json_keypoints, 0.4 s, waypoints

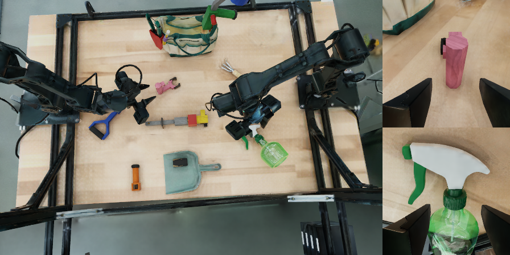R -140 -217 66, -44 -28 -86, 54 -84 0, 49. L 25 143 46, 38 -78 -50, -90 -44 0, 43. Camera -319 11 986, 22 -1 -98, -6 -100 -1
{"right": {"points": [-87.9, -184.0, 168.6, -158.9, -188.5, 66.1, -121.6, -246.2, 65.8]}, "left": {"points": [-20.5, 236.3, 106.8, -3.1, 129.1, 46.5, 53.8, 157.3, 46.3]}}

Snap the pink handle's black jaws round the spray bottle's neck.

{"right": {"points": [-105.8, -195.3, 134.1, -177.6, -197.9, 31.6, -139.4, -257.2, 30.7]}, "left": {"points": [-6.0, 204.8, 88.8, 12.1, 97.1, 29.6, 69.3, 126.0, 29.1]}}
